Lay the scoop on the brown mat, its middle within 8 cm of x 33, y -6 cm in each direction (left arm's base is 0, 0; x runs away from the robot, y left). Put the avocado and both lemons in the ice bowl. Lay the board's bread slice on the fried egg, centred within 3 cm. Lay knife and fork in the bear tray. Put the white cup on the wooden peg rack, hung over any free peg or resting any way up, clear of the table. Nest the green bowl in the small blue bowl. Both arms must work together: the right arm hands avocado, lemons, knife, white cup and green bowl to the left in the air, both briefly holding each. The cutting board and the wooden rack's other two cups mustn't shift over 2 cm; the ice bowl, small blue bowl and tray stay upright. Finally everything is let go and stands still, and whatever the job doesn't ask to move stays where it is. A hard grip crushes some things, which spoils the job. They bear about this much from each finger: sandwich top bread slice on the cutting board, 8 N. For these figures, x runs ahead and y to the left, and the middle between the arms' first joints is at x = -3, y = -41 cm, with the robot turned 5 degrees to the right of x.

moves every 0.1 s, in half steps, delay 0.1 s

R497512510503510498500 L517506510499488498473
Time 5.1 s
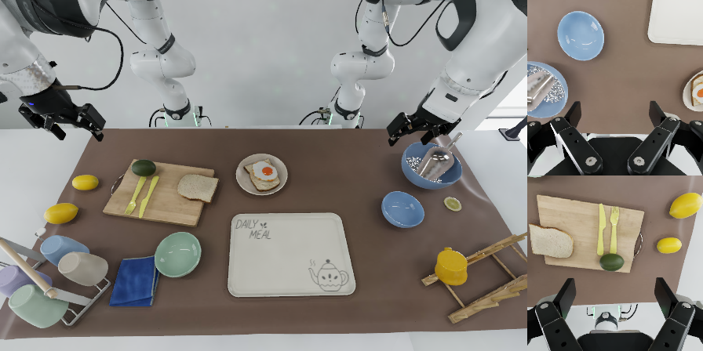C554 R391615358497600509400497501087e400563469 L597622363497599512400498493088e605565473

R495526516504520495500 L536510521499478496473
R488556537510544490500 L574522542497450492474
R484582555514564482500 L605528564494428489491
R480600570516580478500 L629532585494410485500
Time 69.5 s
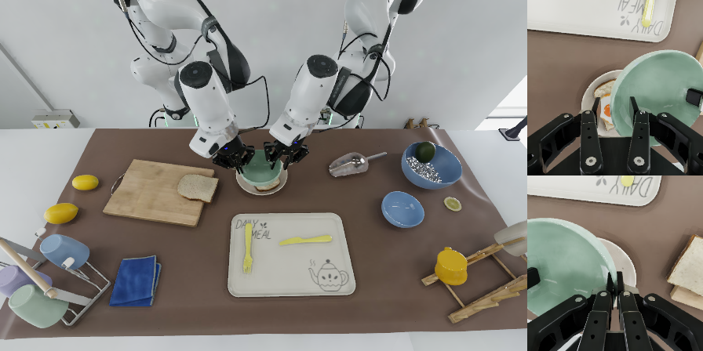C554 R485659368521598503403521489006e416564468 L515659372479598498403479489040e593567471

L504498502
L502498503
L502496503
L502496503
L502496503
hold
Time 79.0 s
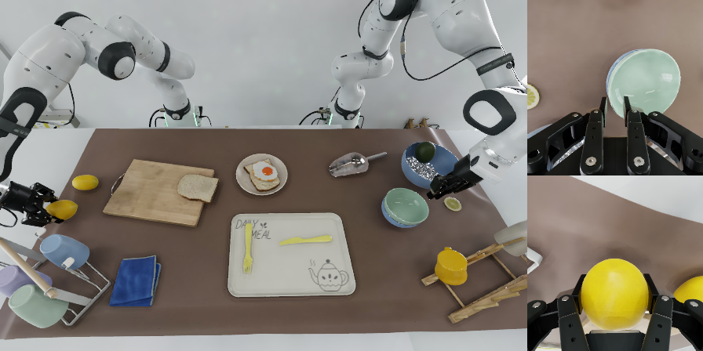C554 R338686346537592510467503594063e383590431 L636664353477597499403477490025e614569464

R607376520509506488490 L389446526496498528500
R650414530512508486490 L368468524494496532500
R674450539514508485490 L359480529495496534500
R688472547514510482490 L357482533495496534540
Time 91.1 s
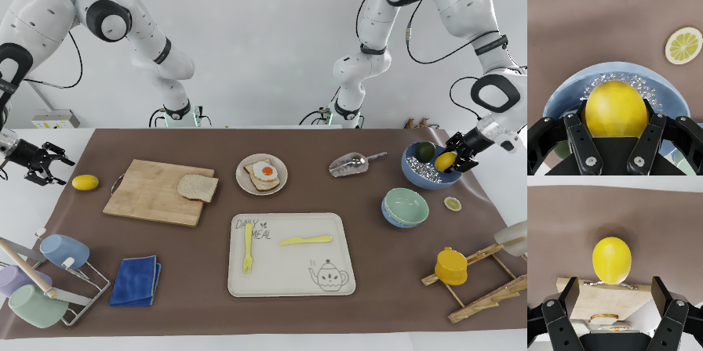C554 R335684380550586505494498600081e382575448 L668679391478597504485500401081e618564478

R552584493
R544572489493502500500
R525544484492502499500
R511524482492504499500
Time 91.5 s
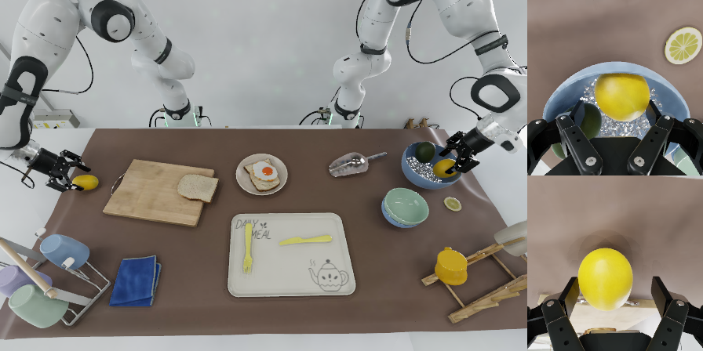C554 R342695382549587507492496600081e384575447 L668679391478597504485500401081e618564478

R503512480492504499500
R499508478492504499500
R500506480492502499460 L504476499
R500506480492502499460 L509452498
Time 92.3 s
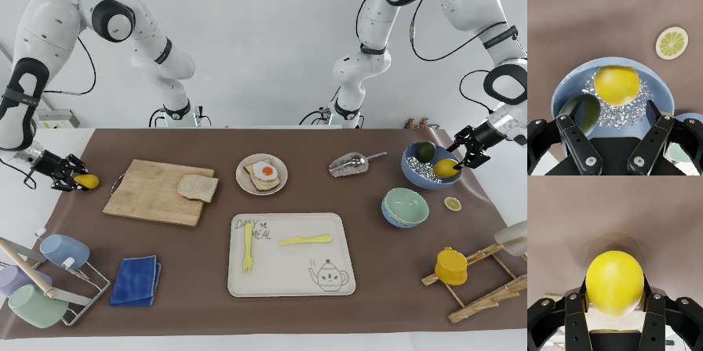C554 R342695379550586503494500600052e384575447 L669665389476597504484500401081e618564480

R502410496502500499460 L441388502485512506500
R514356495502500496460 L402424499477518512500
R569346498503500490490 L366458495472524519500
R619358505506500488490 L349478496470528520500
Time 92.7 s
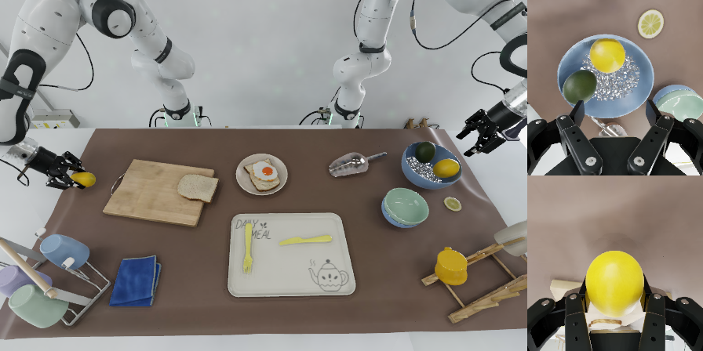C554 R345683377553585501494503600052e385572452 L660650387470596498477490403081e614562487

R665398513509498486490 L343488501468528521500
R694434519511496484490 L346490501466528521500
R705456523512496483490 L350488500463528520500
R707464522511498482490 L353488501462528519500
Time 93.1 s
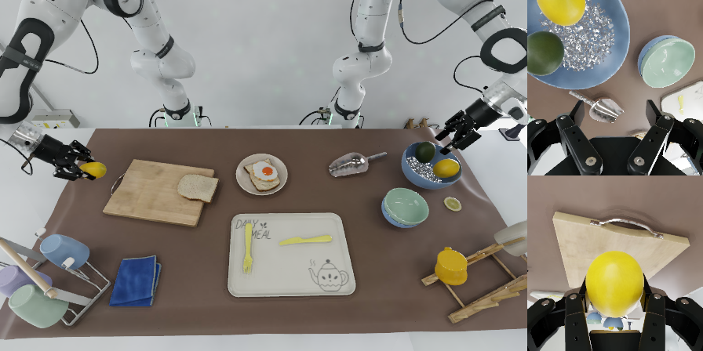C554 R376670375562579505491501600052e391565464 L634648384455589490463471411081e610562495

R702462516507502480490 L353488501462528519500
R698460514506504481490 L353488501462528519500
R695458513506504481490 L353488501463528520500
R695456513506504481490 L354488499461526522500
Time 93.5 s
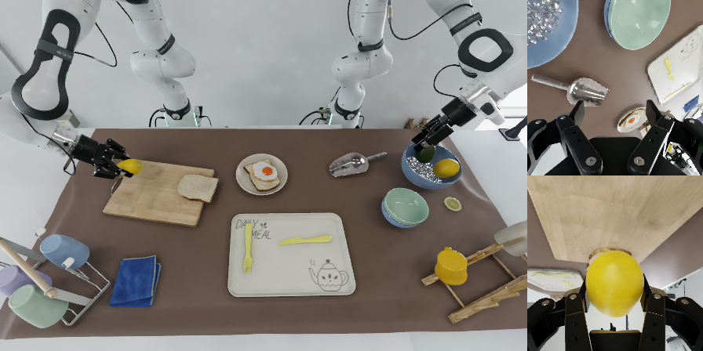C554 R403666375569572506490501599052e394563470 L615645382444581484456455423081e608562501

R697456512506504481490 L356488498461526522500
R696458511506502481490 L357488500461526522500
R694458512506502481490 L358488501463526520500
R693458510506502481490 L360488500463526520500
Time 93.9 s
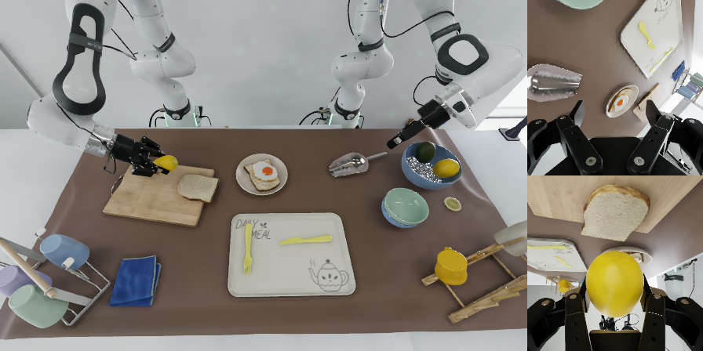C554 R434660375577563507490502599052e398561474 L593643380431570481452436440081e608562504

R692458509507502480490 L362488499463524520500
R690458507507502480490 L362488499463524520500
R692458506508500481490 L363490498464524519500
R692460503508500481490 L365494497466524518500
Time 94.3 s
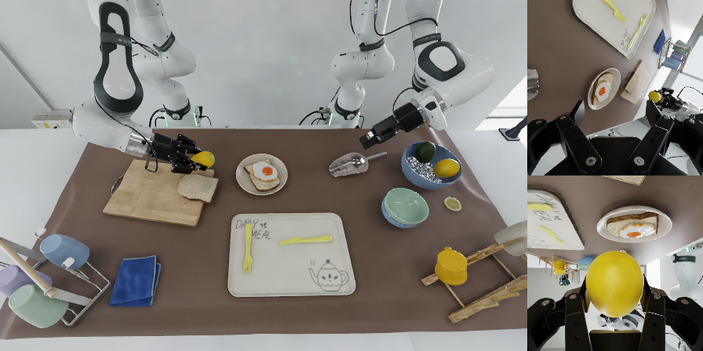C554 R465655375584554507490502599052e402561475 L570639379420556481454421460081e608562503

R694462499508500481490 L367498493466524518500
R696464491508498481490 L368502487469524518500
R692466483507498482490 L368508481470522517500
R692468479507496482490 L366510475472522516500
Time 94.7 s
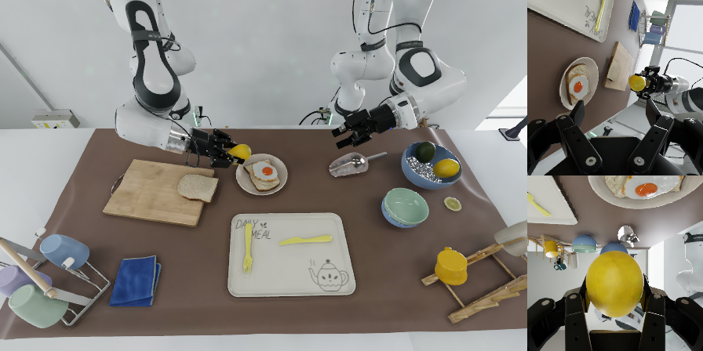C554 R494649378589545508490502600052e407562473 L549636379411543485460411480081e608562499

R658476477506496485490 L366514471475518514500
R626480478506496488490 L363520468478516511500
R576486478507498492490 L372534469485508506500
R542488479506500495490 L379548469491502502500
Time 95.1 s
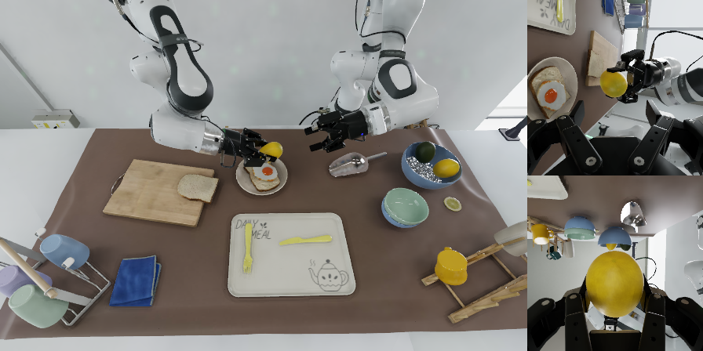C554 R515647377592539509489502599052e413564468 L526637377406533491467406495081e605562490

R521488482506500498490 L396552471
R515486486 L407550472
R514486489 L426544475
R513488490 L440538477498496497500
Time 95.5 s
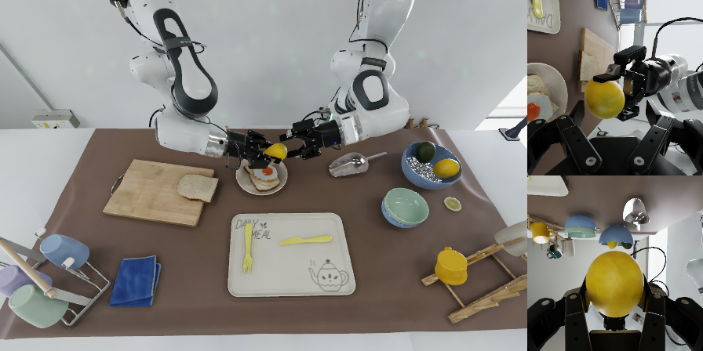C554 R515647376592538509490501599052e414565466 L512641376406533492468406496081e602563483

R512490493 L466530481498496497500
R510496497 L482522483498496497500
R508500501 L496516485496494495500
R504502502 L500514487496494495500
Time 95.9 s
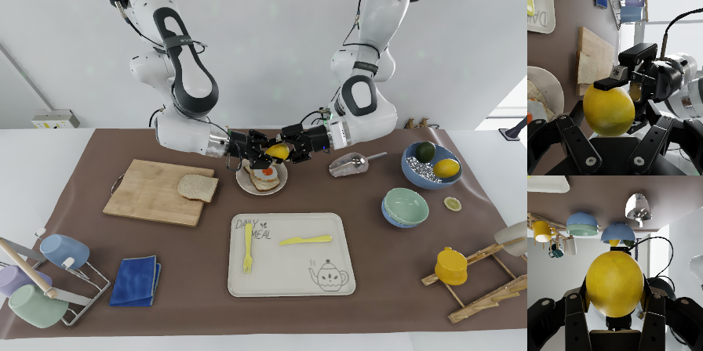C554 R517645374592538509490500600052e414565465 L508643374406533492468405496081e600564479

R501502504 L500512490496494495500
R499502506 L500512493498496497500
R496502505 L498510494
R496500505 L499508496
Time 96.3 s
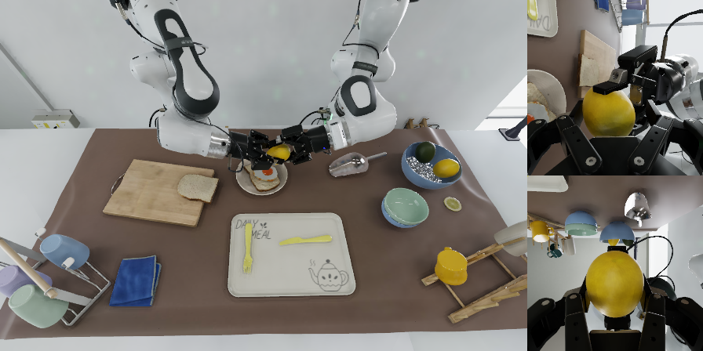C554 R517645374592537510489499599052e415565465 L508644373406534490466406496081e600564479

R495502504 L500508497
R497502502 L503506498
R497502502 L504504499
R497500502
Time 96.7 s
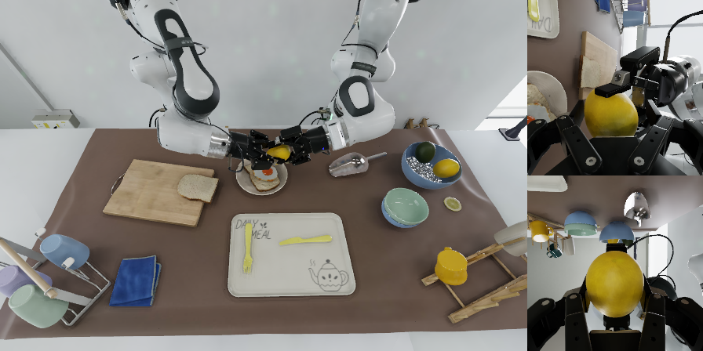C554 R517646374592537510489499599052e415565465 L508645373407534490466406496081e599564479

R497500502
hold
hold
hold
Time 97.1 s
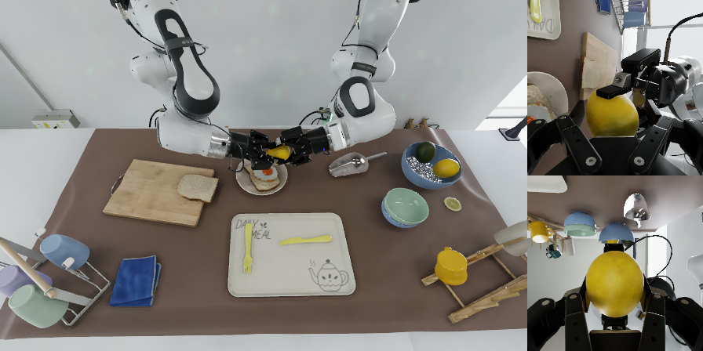C554 R517646374592538511489500599052e415565465 L508645373407534489466406496081e599564479

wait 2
L501498502500500500460
L501498502500500500460
L500498503500500500460
L495492504500500500460
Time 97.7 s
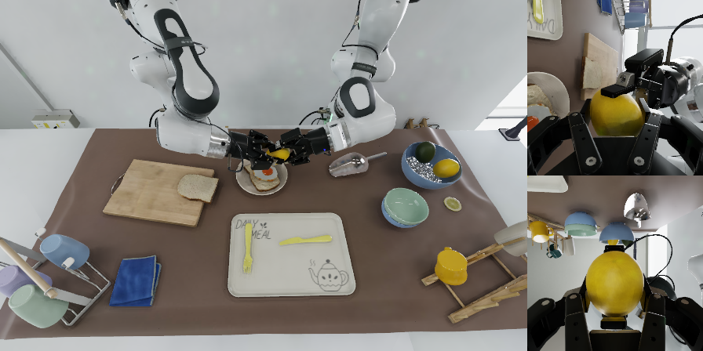C554 R517645374592538510489500599052e415565465 L509646373407534489466406496057e599564478

R501502504 L494492505500502500460
R501502504 L494492505500502500460
R501502504 L494492505500502500460
R501502504 L494492505
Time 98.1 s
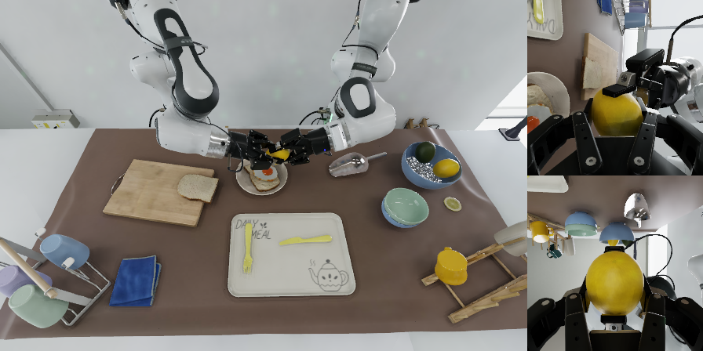C554 R517645374592538510489500599052e415565465 L509646373407534489466406496056e599564478

R501502504 L494492505
R501502504 L494492505
R502502503500500500528 L495492504
R502502503500500500528 L497492502
R483494500500500500528 L516486505
R463486498500500500524 L539482506
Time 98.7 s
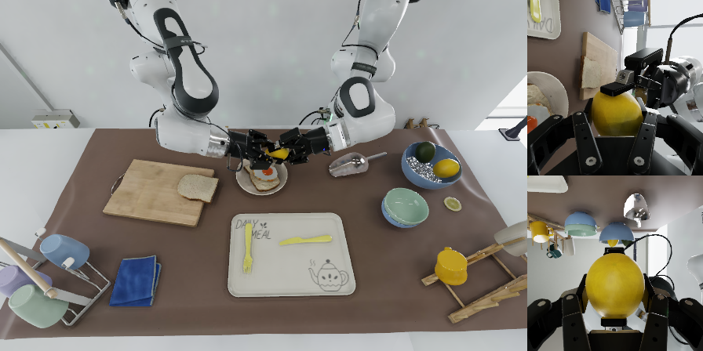C554 R517646375592538511489499599075e414565466 L507643373406533491467406498056e600563479

R409472488494498499511 L599484508501500492490
R361460485487496500500 L651484514502504486490
R319478489464492499469 L697490519499512476490
R300502497443486498469 L719498528496520465490
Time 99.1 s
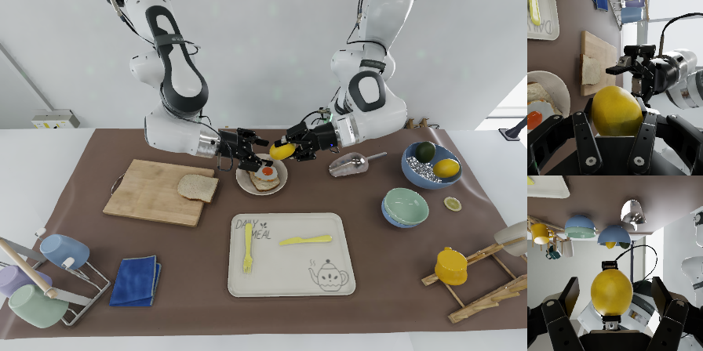C554 R503644373591540511486504599081e410564468 L520639373408538495462408502056e603563483

R300530510424480499469 L722508533495528456490
R306548521416476501484 L716514531493532450490
R311554522410474503500 L708516524492536446490
R314554522407472502500 L704516519491538444490
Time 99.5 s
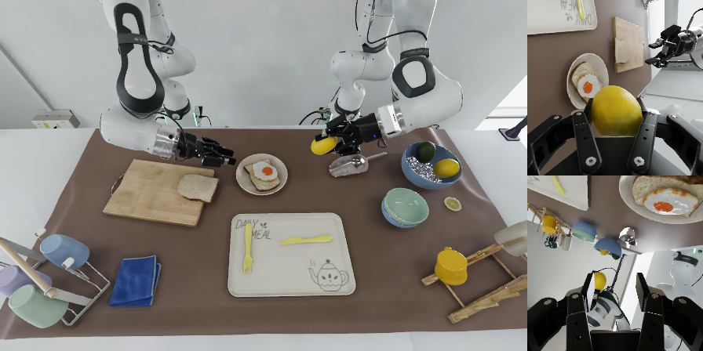C554 R473651374589545504475541588050e403562474 L552639379420560508442420517056e607562487

R314550519404472502500 L702518516490540443490
R313548518404470502500 L705518516488544444490
R314548515406472501500 L706520515488546444490
R312548513407472502500 L708520514488546444490
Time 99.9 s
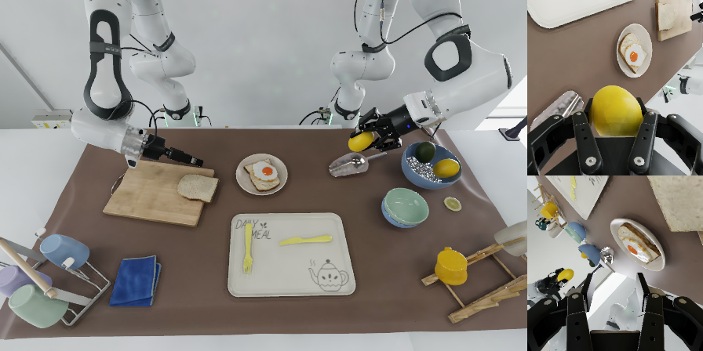C554 R446662377588547496462575554050e398561476 L581639382446582517426444537056e609562488

R332556509414476502500 L710522513491546444490
R348564504424478502500 L709520515491546444490
R400580497446482501500 L709520518492546446490
R443594490464486502500 L708518521492546446490
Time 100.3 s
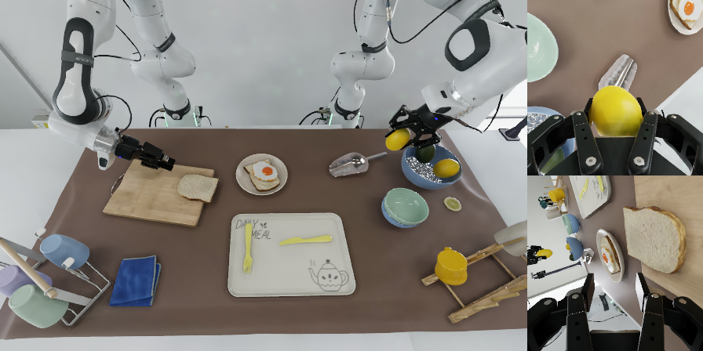C554 R423671381589545487457589514050e395562472 L614640384482596520425474561056e610562488

R482592486481492502500 L708522524492544449490
R502582476487496500500 L705526526490544450490
R503552470492500499500 L672558529491536462490
R498528467492502499500 L638592534494530469490
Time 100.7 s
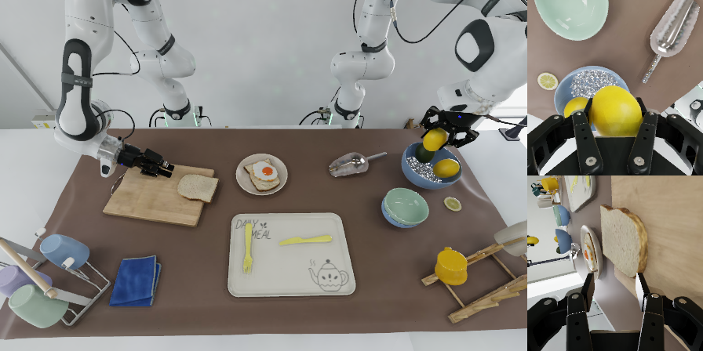C554 R423683383589544489456589510050e395564465 L642643383511598515435496576056e611562490

R491510464492504499500 L586626535497520482490
R487500462490504500500 L550648533500514490490
R485498464490504500500 L526644531502508496490
R486500465490504500500 L519632526503506498490
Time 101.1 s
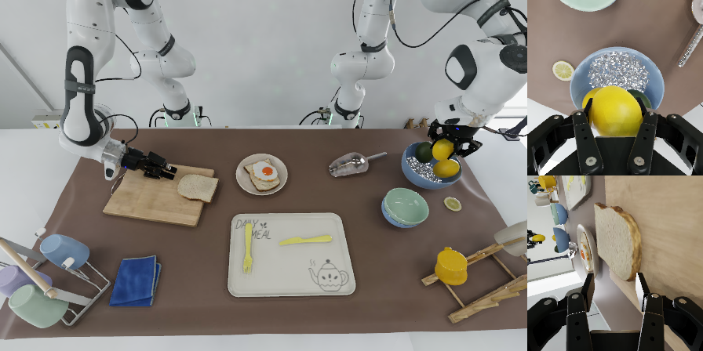C554 R424683382589544489457590509050e396565463 L648658385517598512440501580056e611562490

R487502472493504500500 L521614522
R488506481 L525604516
R491508492 L526592515
R495504496 L526586515
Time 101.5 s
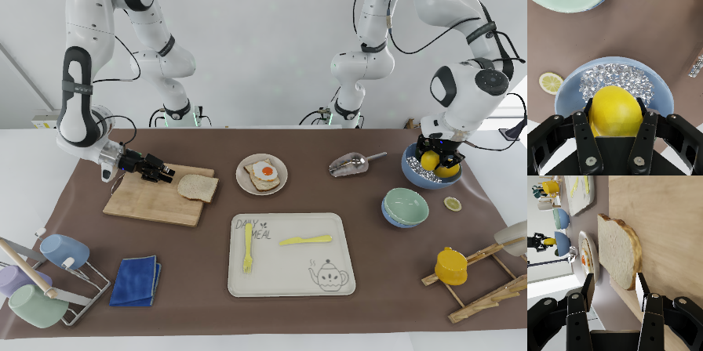C554 R422683378589544486456590507050e396565462 L647671386517598511441501581056e612562488

R497500500 L526564515
L526546515505498496490
R500494503 L526532515
R500494503 L525524516
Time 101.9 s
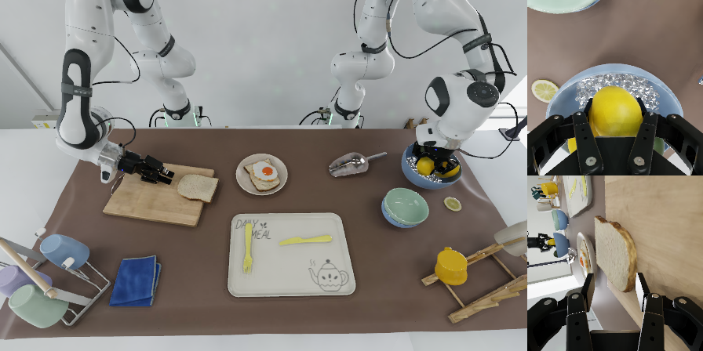C554 R422684378588544486456590507050e396566461 L647676386517598512442500581056e612562485

R502494503 L525524516
R502494503 L525524516
R502494503 L521522514
R502494503 L514518509
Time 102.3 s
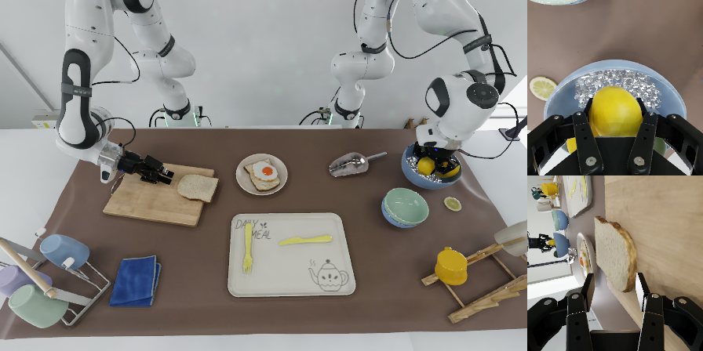C554 R422684378588544486456590507050e396566461 L650678387518598513441500581056e612562484

R502494503 L506510505
R502496503
R501496502
R500496503 L499496498
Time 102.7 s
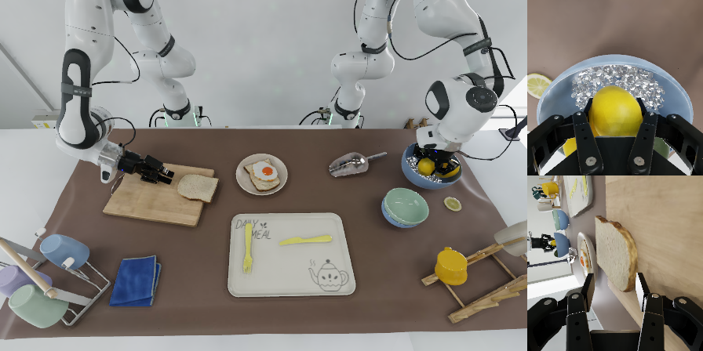C554 R422684378589544486456590507050e396566461 L651680388518597514441500581056e612563483

R500496503 L499496498
R500496503 L499496498
L497496500
L497496500
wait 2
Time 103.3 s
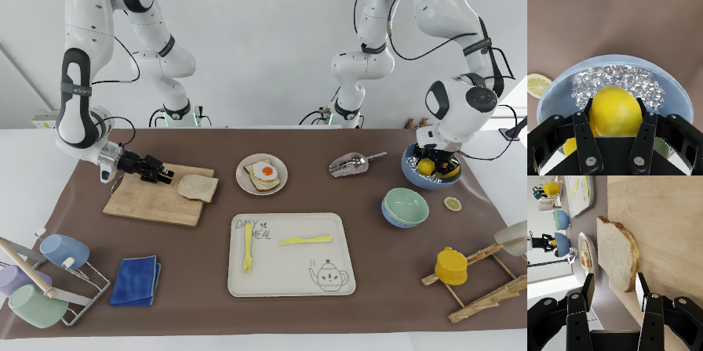C554 R422683378589544486457590506050e395566461 L651680388518597514441500581056e612563483

R501502504
R501502504 L497496500500500500514
R501502504 L497496500500500500513
L495476496500500500513
L492458496500500500508
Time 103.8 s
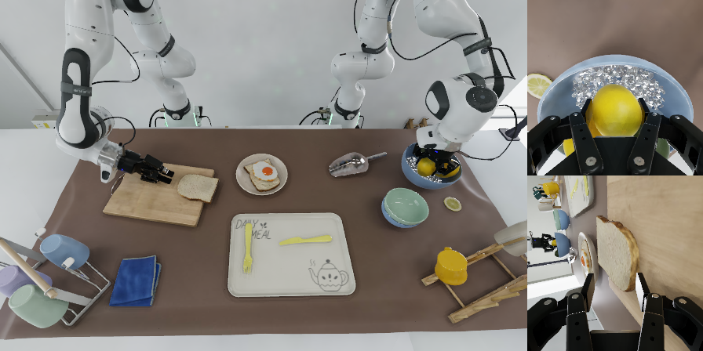C554 R422684378589544486457590507050e395566461 L651679387518597513441500581069e612563484

L485410494
L478368494
L440354493499502506500
L404356492498506511500
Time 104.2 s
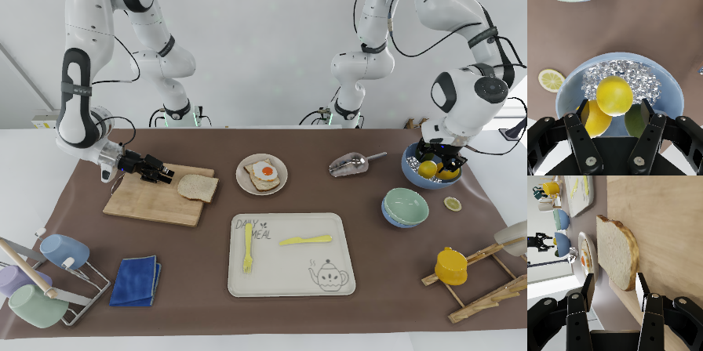C554 R422683378589544486457590507050e395566461 L649665385520597513441501581070e611562487

L354410495497512520500
L322462496496516525500
L306504498498518527460
L304524502499520528460
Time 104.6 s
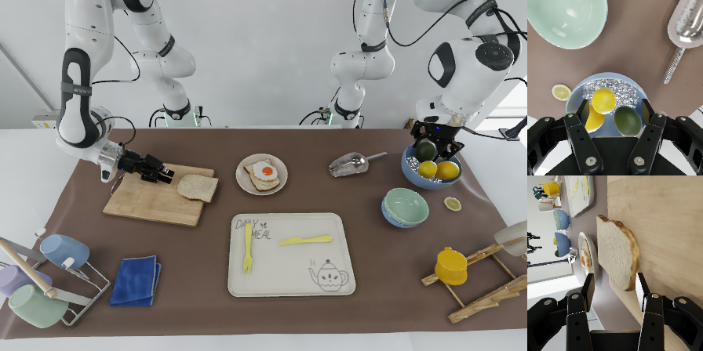C554 R422683378589544486457590507050e395566461 L627653381513599508448500585068e610562493

L305530504499520528460
L308526501496520531460
L309524499494520529465
L310524497494520529473
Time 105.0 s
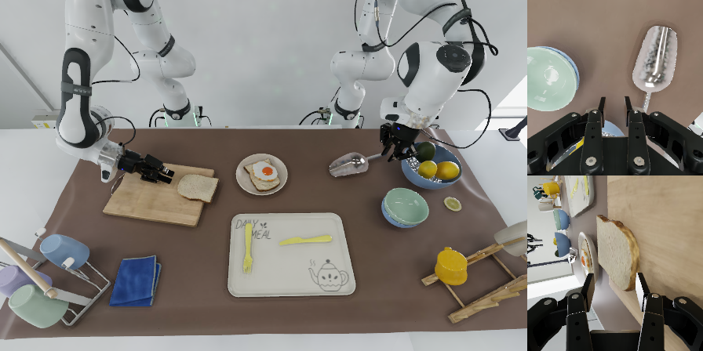C554 R422683378589544486457590507050e395566461 L594656381500600506459495591006e607561493

L311526495494520529490
L311528492496520531500
L310532487497522530500
L312534483497522530500
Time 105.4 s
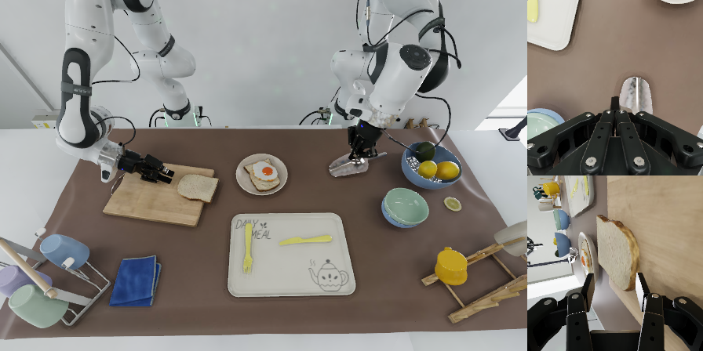C554 R422683378589544486457590507050e395566461 L568658381489599503468494594000e605562491

L310532480497524530500
L308530474497526530500
L308528471497526530500
L306528468497528530500
